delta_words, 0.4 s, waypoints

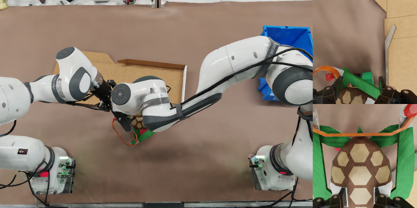R -51 912 301, 17 98 14, -62 0 78, 47. L -188 896 347, 35 93 -13, 23 5 97, 63. Camera 1036, 0 93 36, 100 0 0

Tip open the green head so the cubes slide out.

R right 20 away 60 cw 15 close 41 L left 14 up 3 away 3 tipaway 3 ccw 5 tipleft 1 open 1
